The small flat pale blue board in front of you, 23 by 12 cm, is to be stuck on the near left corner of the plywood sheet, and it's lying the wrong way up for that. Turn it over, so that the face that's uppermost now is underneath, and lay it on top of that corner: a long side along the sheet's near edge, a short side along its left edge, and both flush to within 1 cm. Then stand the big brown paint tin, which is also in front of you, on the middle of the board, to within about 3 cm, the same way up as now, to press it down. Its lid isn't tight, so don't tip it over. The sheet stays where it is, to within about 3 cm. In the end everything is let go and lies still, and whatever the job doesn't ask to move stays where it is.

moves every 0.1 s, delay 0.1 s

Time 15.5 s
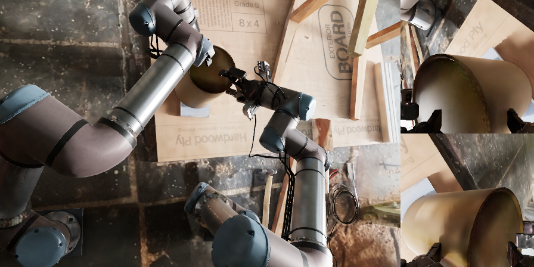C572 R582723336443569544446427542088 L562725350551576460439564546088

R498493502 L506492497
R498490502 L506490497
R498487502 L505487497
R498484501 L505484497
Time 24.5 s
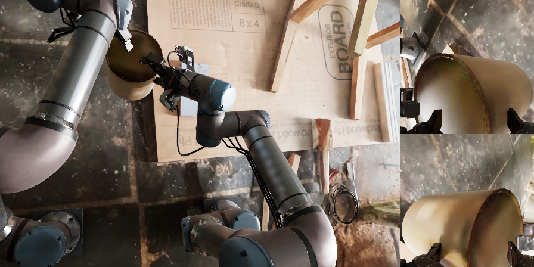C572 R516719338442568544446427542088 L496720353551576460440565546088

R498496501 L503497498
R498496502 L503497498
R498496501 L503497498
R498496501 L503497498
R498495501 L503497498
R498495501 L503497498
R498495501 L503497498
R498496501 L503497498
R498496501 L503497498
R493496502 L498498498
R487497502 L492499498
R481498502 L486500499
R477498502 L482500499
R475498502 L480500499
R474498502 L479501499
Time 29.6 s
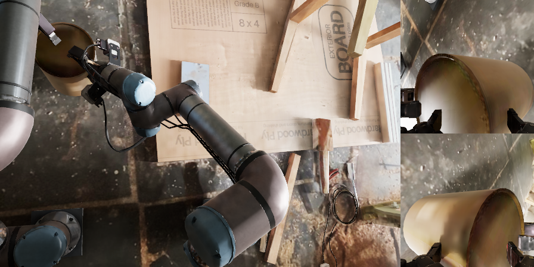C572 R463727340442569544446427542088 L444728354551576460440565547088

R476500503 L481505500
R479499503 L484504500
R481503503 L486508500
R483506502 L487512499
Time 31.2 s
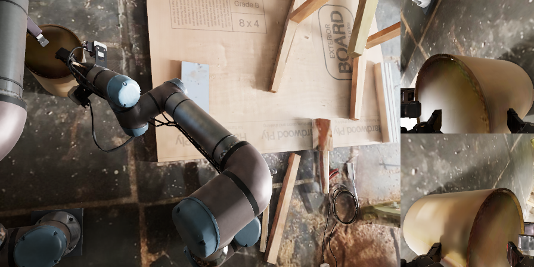C572 R454733340442568545446427542088 L435734355551576460440565547088

R504499497 L496500503
R508497494 L492498506
R512495492 L489496509
R513489492 L488491509
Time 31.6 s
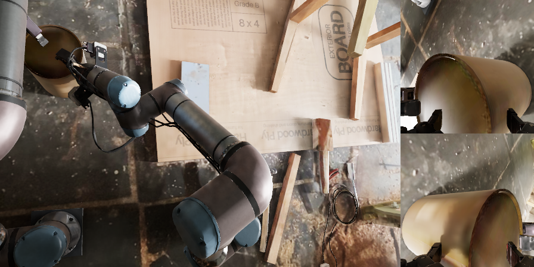C572 R455733339442568544446427542088 L434734355551576460440565547088

R512485493 L489486508
R511481494 L490482507
R510478495 L491480506
R509477495 L492479506
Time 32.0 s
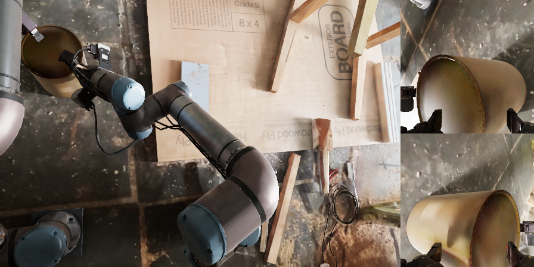C572 R457730337442568544446427542088 L432731357551576460440565547088

R507480496 L493482505
R506479497 L495481504
R506478497 L496480503
R505477498 L496479503
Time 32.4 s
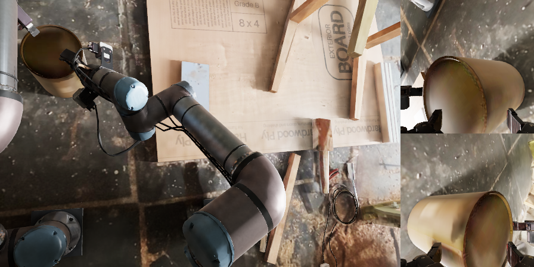C572 R459726336442569544446427542088 L430726358551576460440565547088

R505475498 L496478503
R504478499 L497481502
R504478499 L497481502
R504477499 L497480502
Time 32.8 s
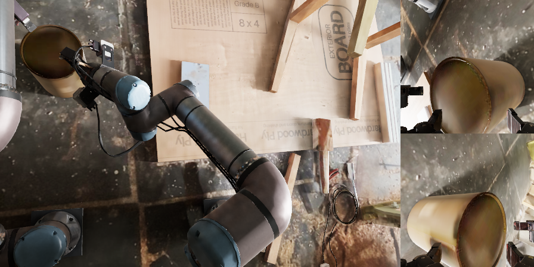C572 R460721335442569544446427542088 L429721359551576460440565547088

R504476499 L497479502
R504474499 L496478502
R504478500 L497481502
R503483500 L497487501
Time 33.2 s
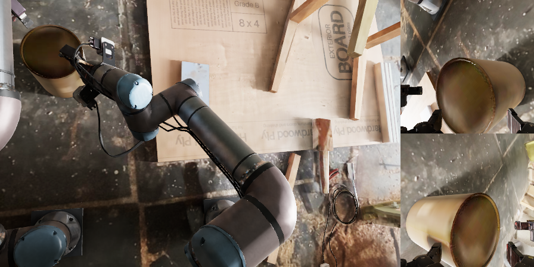C572 R460715335442569544446427542088 L429716359551576460440565547088

R502489501 L498492501
R502493501 L499496501
R501496501
R501497501
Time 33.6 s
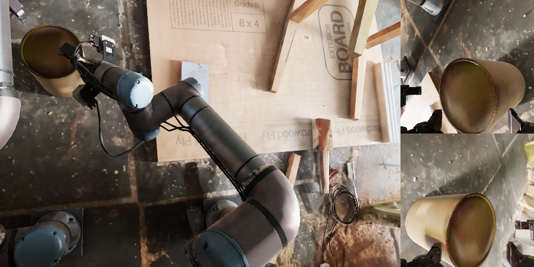C572 R461713334442569544446427542088 L428713360551576460440565547088

R501497501
R501498501
R501498501
R501498501
R501498501
R501498501
R501498501
R501498501
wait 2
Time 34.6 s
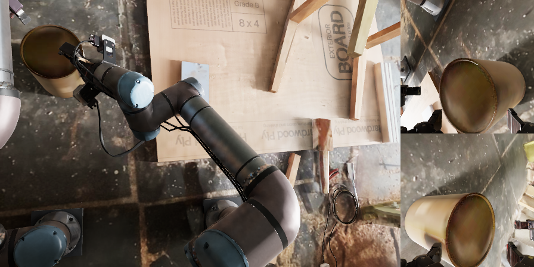C572 R461712335442568544446427542088 L428713360551576460440565547088

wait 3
R511509503499504498500
R540532510496513494500
R583563516492526488500
R634595516488540482500
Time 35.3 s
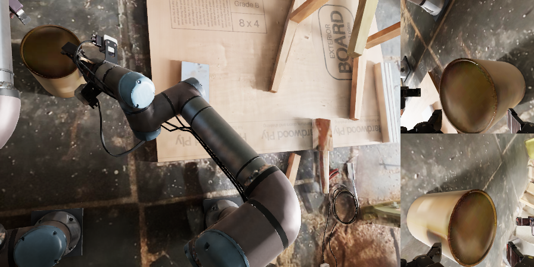C572 R464714336445570546446429544088 L428713360551576460440565547088

R619582513489535484500
R591561507492526488500
R617570496491532484500
R590552494493524488500
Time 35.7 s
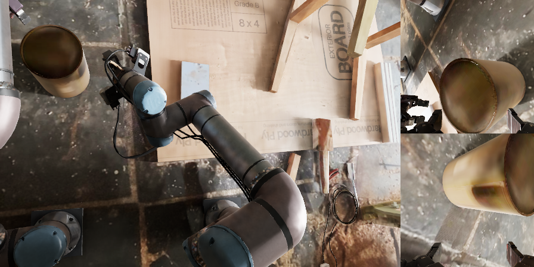C572 R491733340469580551453440564088 L428713360551576460440565547088

R633570481491536482500
R606554482493528485500
R637563466493536480500
R605546470495527485500
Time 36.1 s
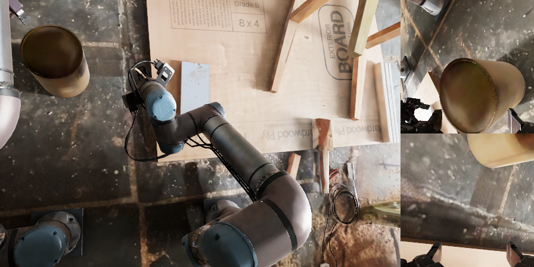C572 R518748337492586551463450579088 L428713360551576460440565547088

R622548457495532481500
R591534465496524486500
R594532458496525485500
R578525462497520487500
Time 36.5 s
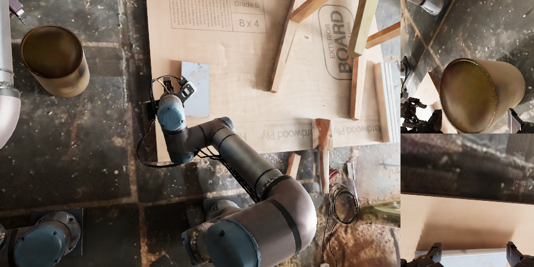C572 R545759329517587546477458588088 L428713360551576460440565547088

R557518471498515491500
R537511480498509494500
R520506489499505497500
R510503494500503498500
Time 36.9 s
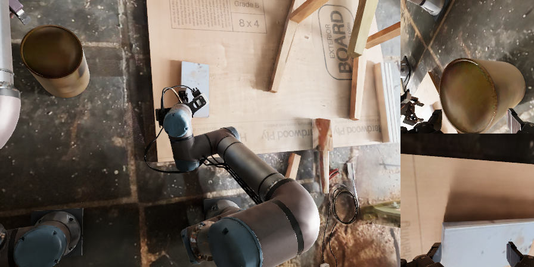C572 R560764321530586541486462591088 L428713360551576460440565547088

R505502497
R502501498
R501501499
hold
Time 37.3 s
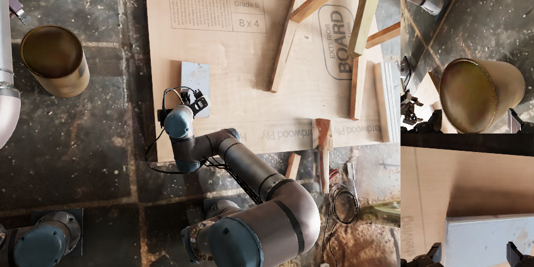C572 R562764321532586540487462591088 L428713360551576460440565547088

R500502499
R499502499
R499502499
R499502498
R499502498
R499502499
R500502499
R500502499
R500502499 L504503503
R500502499 L516510511503502498500
R500502499 L536521522506505495500
R500501499 L561534535510509492500
L587548546514513488500
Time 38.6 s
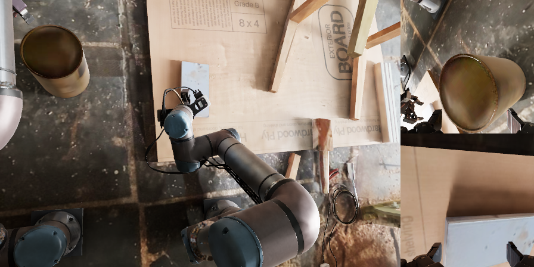C572 R562764320532586541487462591088 L432714362552576461442564549088

L613559552518517485500
L594549542515515487500
L612555540517517485500
L629559535518520482500
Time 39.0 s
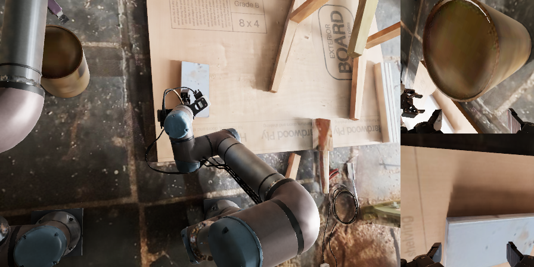C572 R562765320532586540487462591088 L454726373555576465455562564088

L606548526515516485500
L626554521517519482500
L594540512512514487500
L615546506515517484500
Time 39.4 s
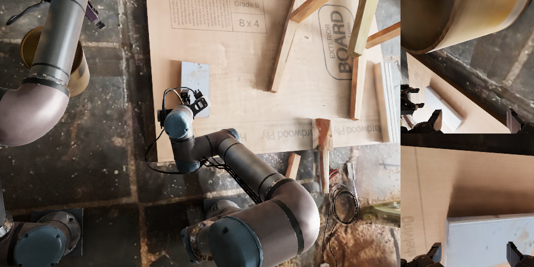C572 R562765320532586540487462592088 L482738381560573467473557578088

L633551497517520480500
L610542495514517484500
L623545485515520481500
L627545474516521479500
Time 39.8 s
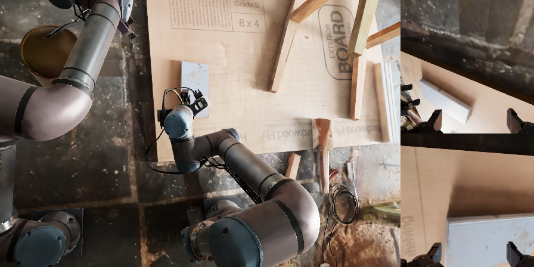C572 R562765320532586540487462592088 L510748382565568467493549587088

L601536476512517483500
L604536468513518482500
L600534462512518482500
L596532457511517482500
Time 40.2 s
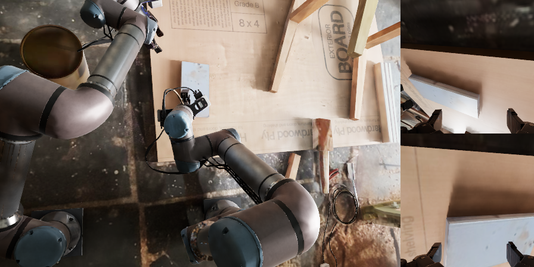C572 R562764320532586540487462592088 L536757376570562464514538592088

L585529458510516484500
L565523465507512487500
L542516475505508492500
L524511485503505495500
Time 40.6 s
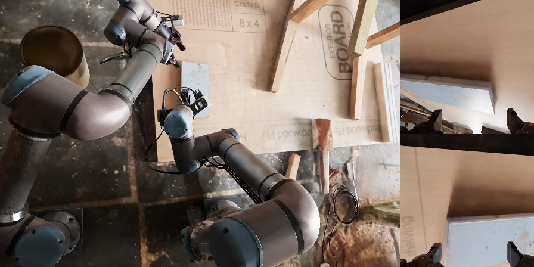C572 R562764320532586540487462592088 L557763367573555460530527591088

L512507492501502498500
L506505496
L503504497
L501504498
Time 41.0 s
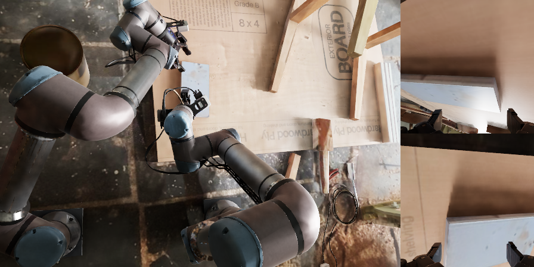C572 R562764320532586540487462591088 L561764364573554459533524591088

L501504499
L501503499
L501503499
L500503499
L500503499
L500503499
L500503499
L500503499
L500503500
L500503500
L500502500
hold
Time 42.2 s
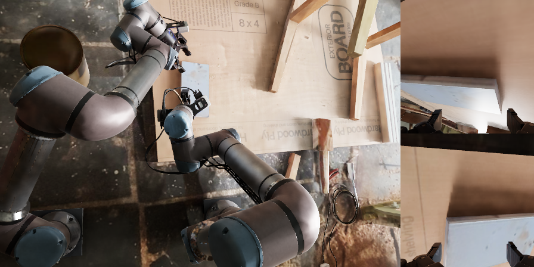C572 R562764320532586540487462591088 L561765364573554459533525591088

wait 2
R499503500 L501503498500501500500
R499507501 L501505496
R499510502 L501509496
R499513502 L501512496
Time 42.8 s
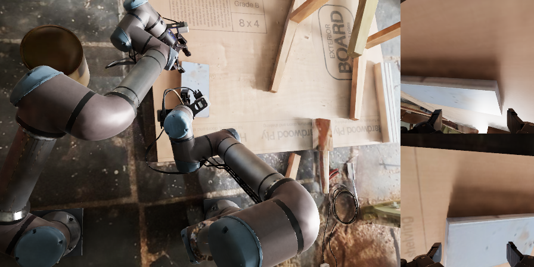C572 R562765320532586540487462591088 L561766364573554458534525591088

R500515502 L500514496
R500515502 L500515497
R500516502 L500515497
R500515502 L500515497
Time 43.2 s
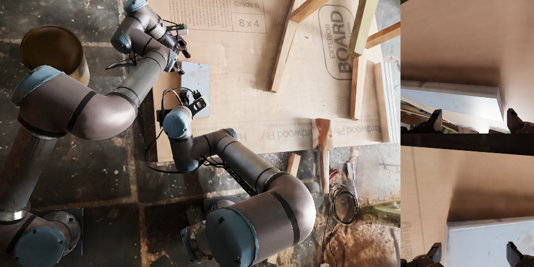C572 R562768321532586540487462591088 L562769363573554458534525591088

R500514503 L500514496
R501513504 L500513495
R501510506 L500511493
R501508507 L500508492
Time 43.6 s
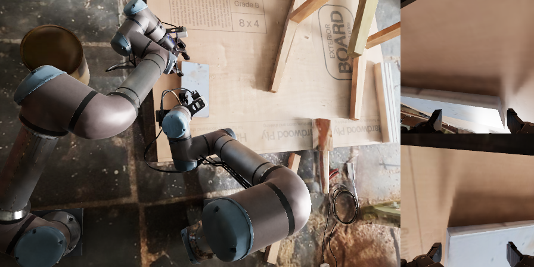C572 R562772322532586540487462591088 L562772362573554458534524591088

R501504508 L500506492
R500502508 L501504492
R500500508 L501501493
R500499508501501501500 L501500494
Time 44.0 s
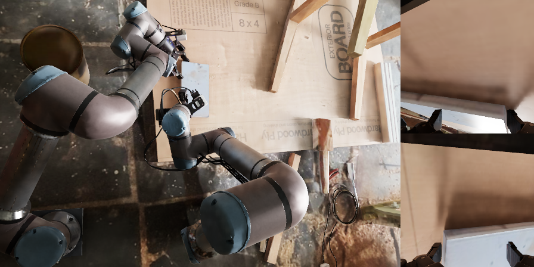C572 R562773323532586540487462591088 L562774360573554458534525591088

R500499506 L501500495
R501499504 L501500496
R501498504 L501499496
R501498504 L501499496
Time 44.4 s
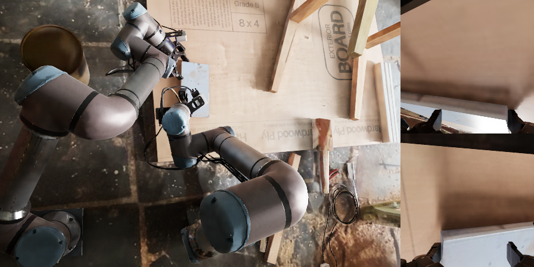C572 R562773324532586540487462591088 L562774360573554458534524591088

R500497504 L501498496
R500496504 L501497497
R501492504 L501493497
R501487504 L502488497
R500482504 L502483497
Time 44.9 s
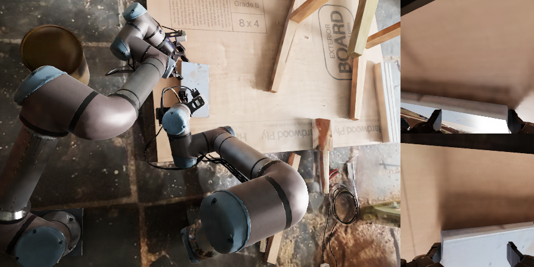C572 R562773324532586540487462592088 L561774359573554458534524591088

R500478504 L502479497
R500481504 L502483497
R500485504 L501487497
R500490505 L501492497
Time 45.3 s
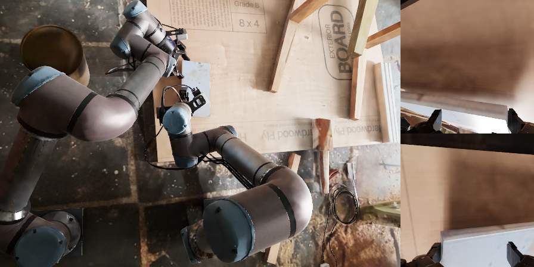C572 R562769324532586540487462592088 L562770359573554458534524591088

R500493505 L501495497
R500494505 L501497497
R500495505 L501498497
R500495505 L502498497
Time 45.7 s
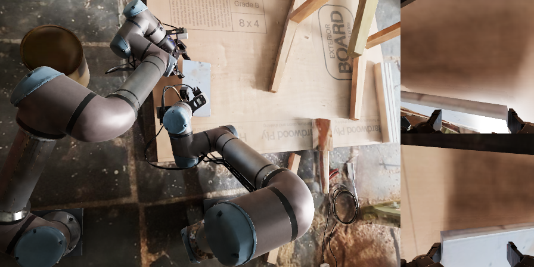C572 R562768324532586540487462592088 L561769359573554458534524591088

R500495505 L502499497
R500495505 L502499498
R500495505 L502499498
R500495505 L502499497
R500495505 L501499497
R500496504 L501499497
R500496504 L501499497
R500496504 L501499497
R503492501501496503500 L499495494499497502500
R505487498501492505500 L496491491499492505500
R508483496501488507500 L494486489499488507500
R508485496501489507500 L495487489499489506500
R509485495501486508500 L494487487499487507500
R510486494501485509500 L493488485498485508500
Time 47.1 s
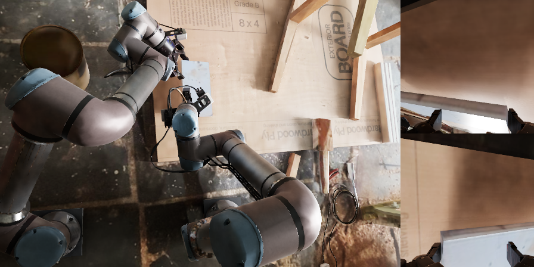C572 R563766322525588541482462591088 L560767358574557464525526593088

R509487494501484509500 L493489485498485508500
R510487494500483510500 L492488483498484509500
R510487494499482510500 L491488482497483510500
R510488495499483510500 L492488482497484510500
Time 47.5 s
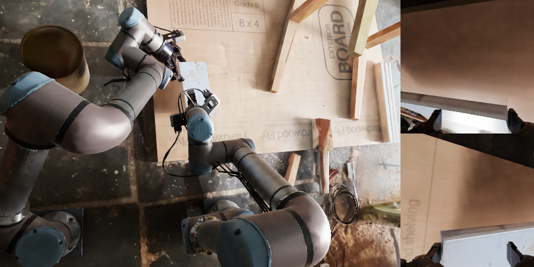C572 R566763320512589543473461588088 L558765355573562473512528595088

R510488494499483510500 L492488481497483510500
R510488494498482511500 L492488480496483510500
R509489495498484510500 L493489480496484509500
R509489495497483510500 L493489479496484509500
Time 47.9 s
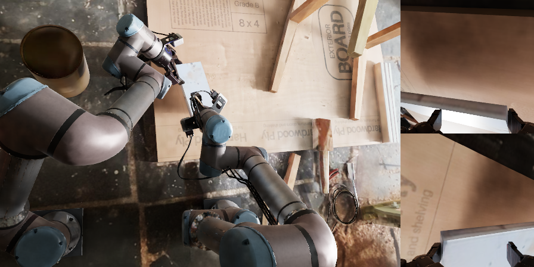C572 R568761318499591542464461585088 L555762351571568481495531595088

R509489495497483510500 L493489479495483509500
R508489495497484510500 L494489480496485508500
R507489495497483510500 L495489479495484508500
R507489495496483510500 L495488478494484509500
